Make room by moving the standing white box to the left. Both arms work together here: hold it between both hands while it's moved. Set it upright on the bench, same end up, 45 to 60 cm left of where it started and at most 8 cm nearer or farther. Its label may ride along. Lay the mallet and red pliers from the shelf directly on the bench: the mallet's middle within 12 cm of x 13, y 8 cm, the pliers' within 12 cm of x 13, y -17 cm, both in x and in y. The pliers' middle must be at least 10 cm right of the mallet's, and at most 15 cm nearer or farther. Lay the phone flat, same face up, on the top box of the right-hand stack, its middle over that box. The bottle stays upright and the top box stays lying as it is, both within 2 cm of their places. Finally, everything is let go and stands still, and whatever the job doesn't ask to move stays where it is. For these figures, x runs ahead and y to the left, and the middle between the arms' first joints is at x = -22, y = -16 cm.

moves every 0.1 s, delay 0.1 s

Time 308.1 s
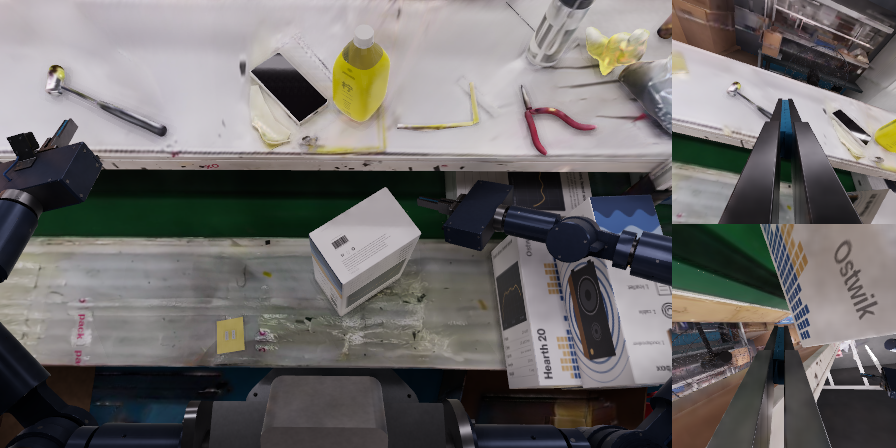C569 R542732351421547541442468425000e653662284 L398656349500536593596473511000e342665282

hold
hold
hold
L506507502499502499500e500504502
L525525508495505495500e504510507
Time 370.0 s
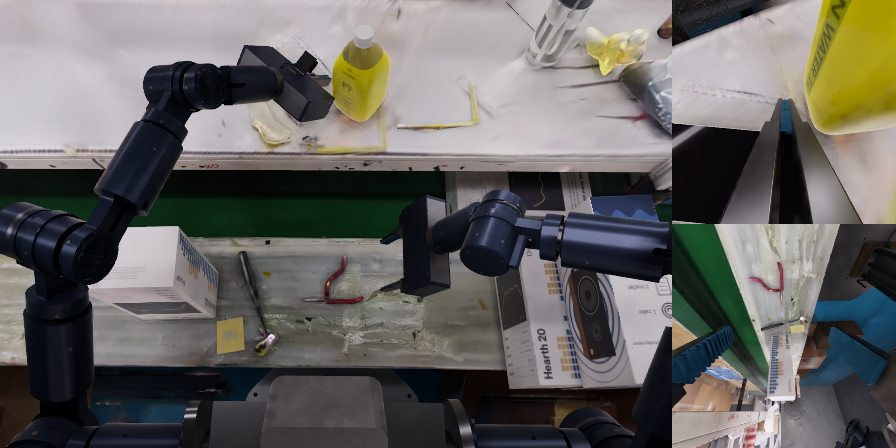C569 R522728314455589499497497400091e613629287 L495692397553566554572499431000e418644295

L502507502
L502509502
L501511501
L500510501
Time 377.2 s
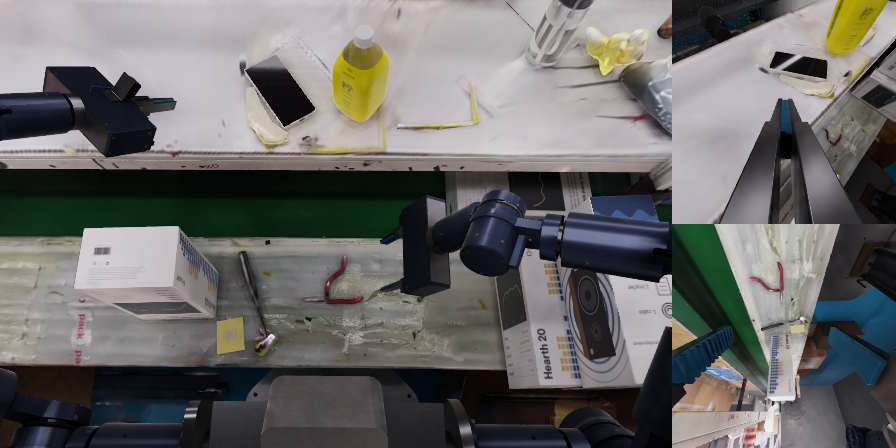C569 R522728314455589499497497400091e613629287 L429671368553565554572499430000e364620261

L497499499
L497499499
L498499500
L498499500
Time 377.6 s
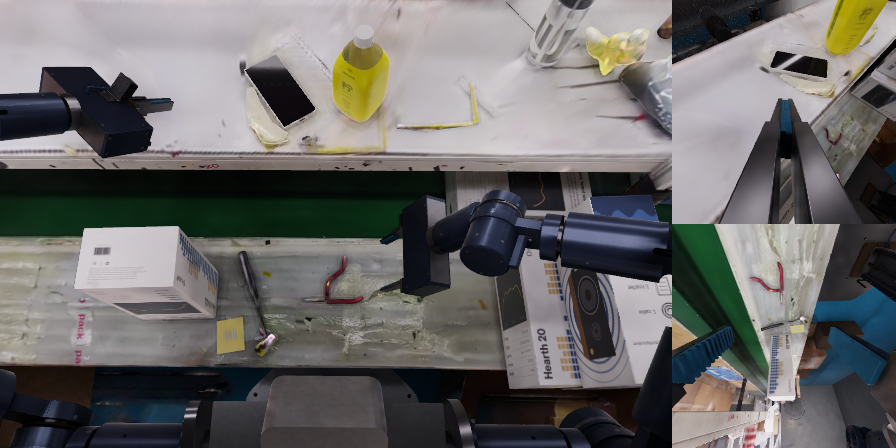C569 R522728314455589499497497400091e613629287 L428671368553566554572499430000e363620261

L498500499
hold
hold
hold
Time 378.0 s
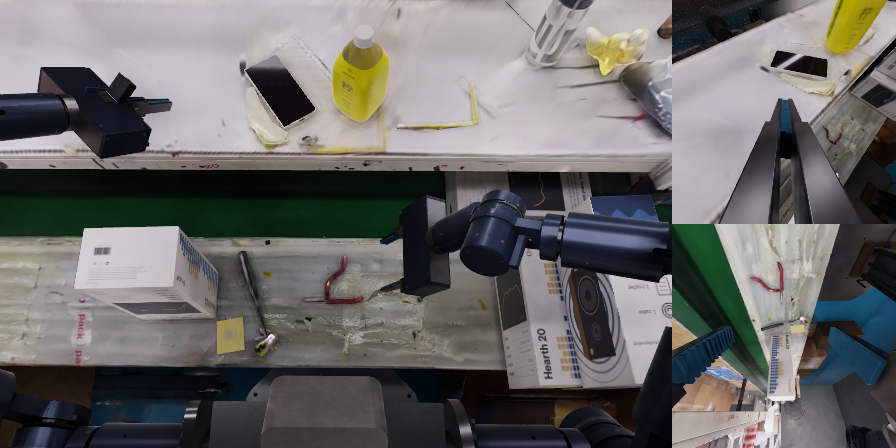C569 R522728314455589499497497400091e613628286 L428671368553566554572499430000e363620260

hold
R495484504502504500500
R490469508503508500500
R484467515505513500500
R479471519506517500500
R477473520507517500500
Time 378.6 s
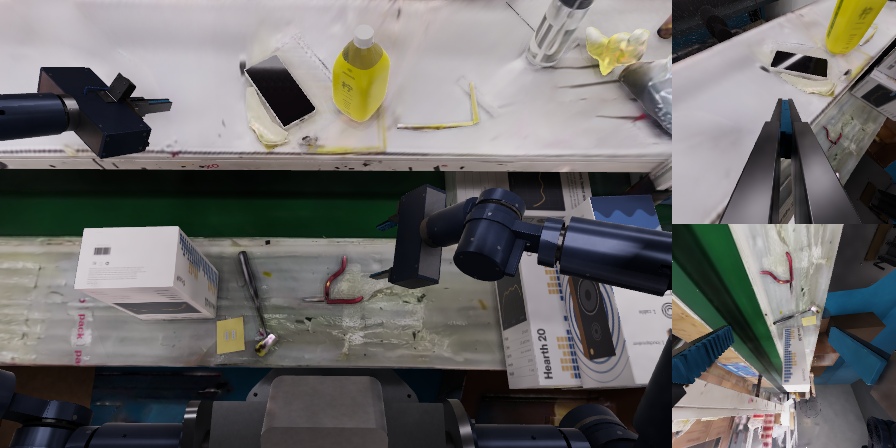C569 R517717319455589511481502402091e607622279 L428671368553566554572499430000e363620260

R477473520507517500500
R477473520507517500500
R477473520507517500500
R478473520507517500500
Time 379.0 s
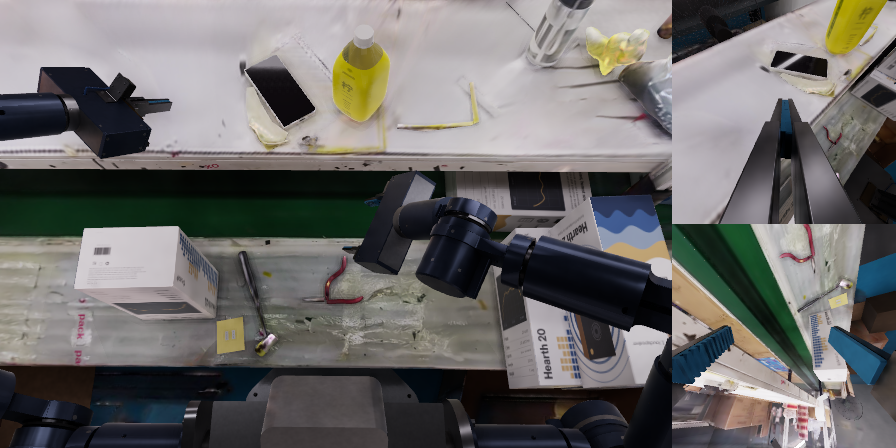C569 R507705328460586531455511411091e591614267 L428671368553566554572499430000e363620260

R478473520507517499500
R487485511504509499500e471499482
R497498501
R500500500
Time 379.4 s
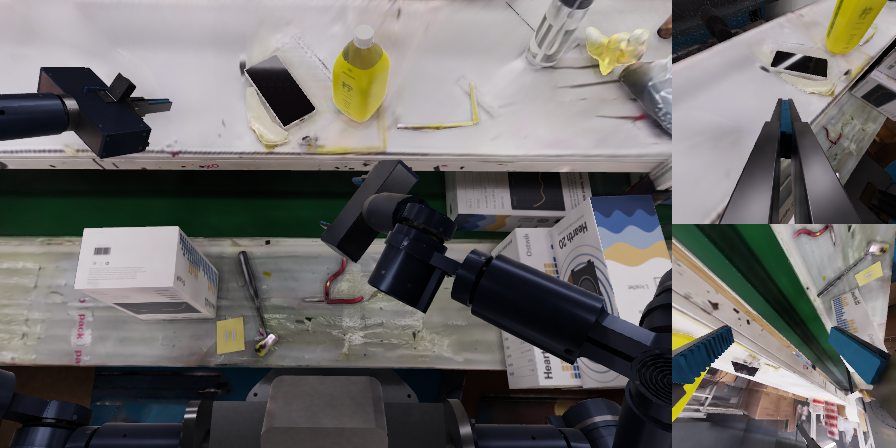C569 R500697334468584544440518422091e577612259 L428671368553566554572499430000e363620260

hold
hold
R499499502e499501501
R496498508501502501500e497503505
R492497516502505502500e494506511
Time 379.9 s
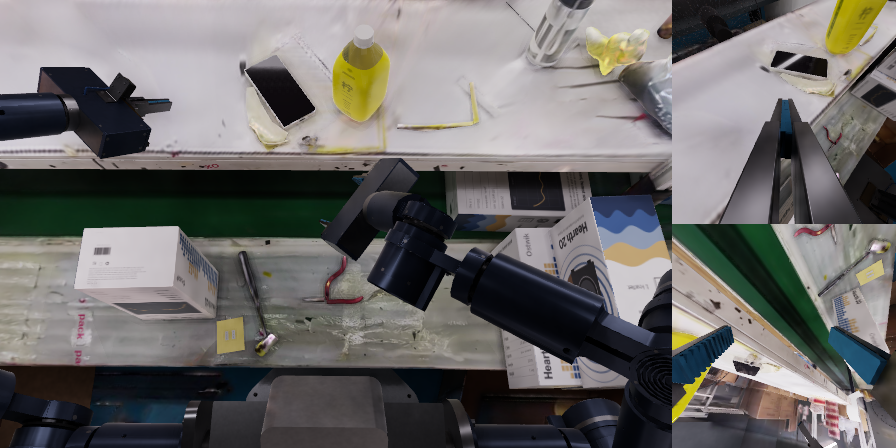C569 R500696335468584544439518423091e577612259 L428671368553566554572499430000e363620260

R489496524503507502500e491509516
R485495530504508503500e489512520
R482493534505509505500e488515522
R480492538505511507500e487518524
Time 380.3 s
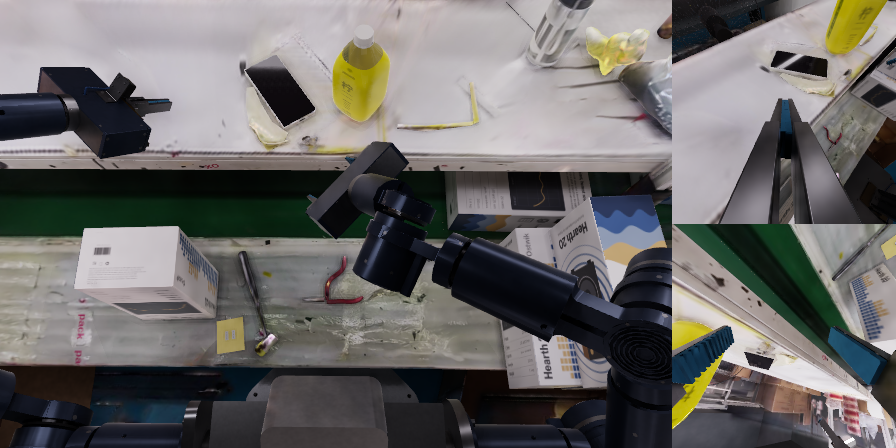C569 R495693347469579553430518431091e573616266 L428671368553566554572499430000e363620260

R480491539506512508500e486520524
R481489539506512509500e487521523
R481490537506512510500e486522522
R483491535505512511500e487522520
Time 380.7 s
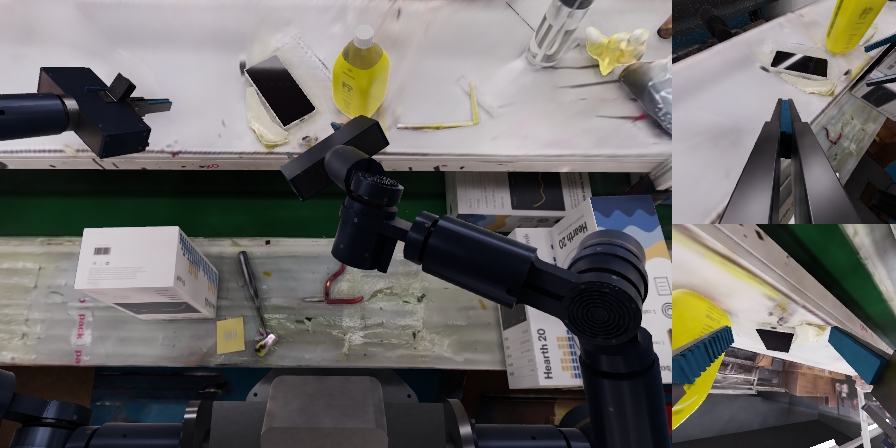C569 R487689363470570565416513448091e568625276 L428671368553566554572499430000e363620260

R486491531505511510500e488521517
R490493527504510510500e489519514
R492495522503508509500e491516511
R495496516503506506500e493512508
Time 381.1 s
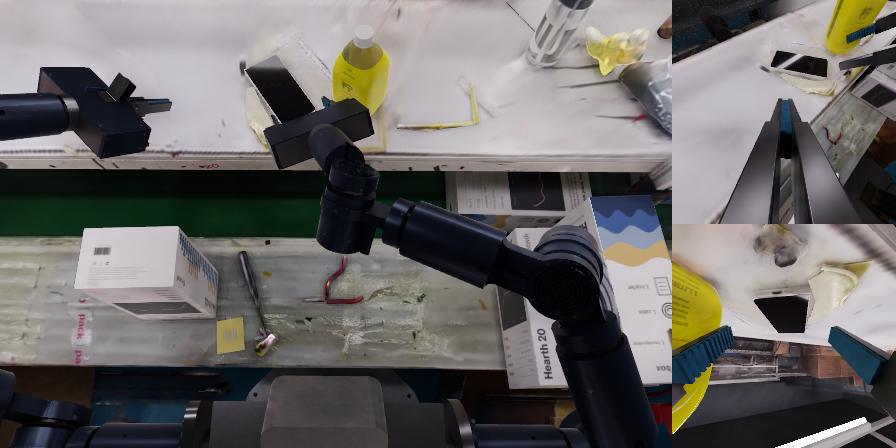C569 R481685376471561574407501463091e563633282 L428671368553566554572499430000e363620260

R496498508502504503500e495508504
R498499503e498503502
hold
hold
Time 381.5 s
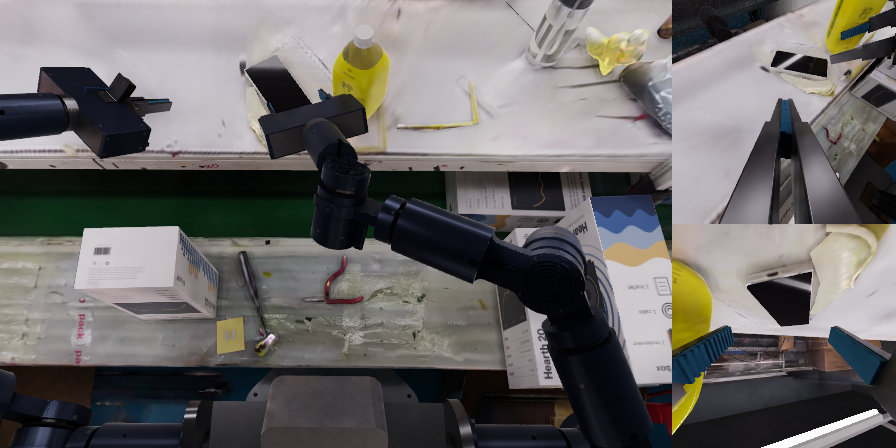C569 R480684380472558577405498468091e561636284 L428671368553566554572499430000e363620260

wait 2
R499505503
R497510506
R497512507500499500500
R497512507
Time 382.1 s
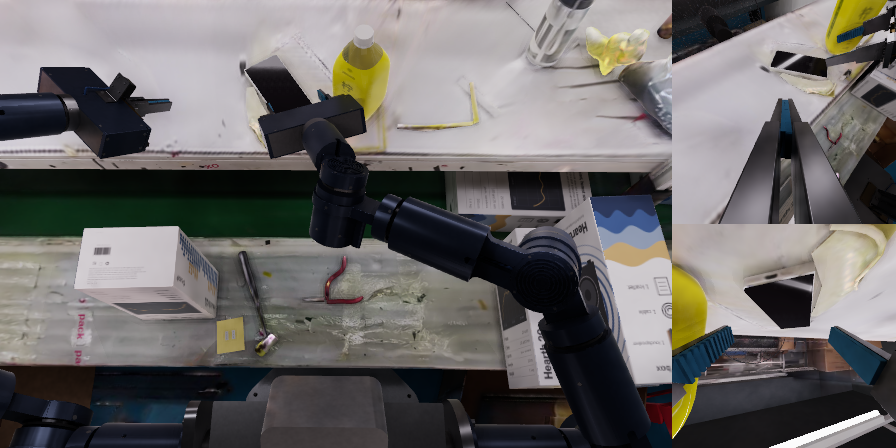C569 R479686381472558577405498467091e560638285 L428671368553566554572499430000e363620260

R497512507e492505499
R496512506e491505498
R496511506
R496512506500499500500
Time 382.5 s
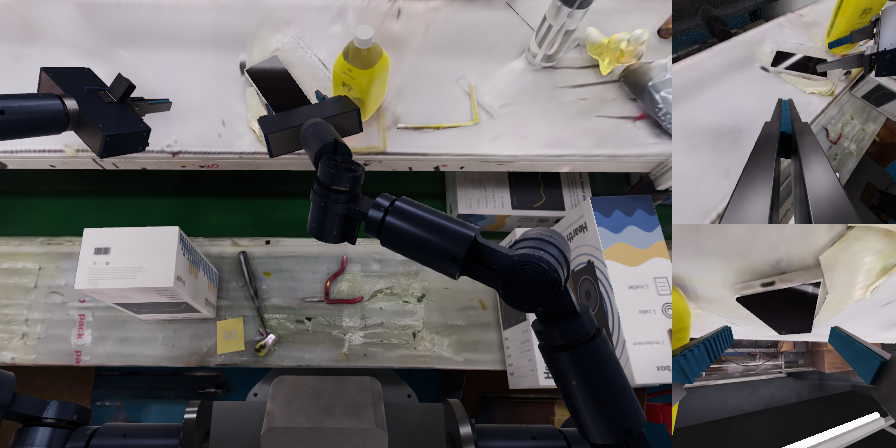C569 R478691384472558577406497467091e557641286 L428671368553566554572499430000e363620260

R497512505
R498513504
R499511503
R499509503
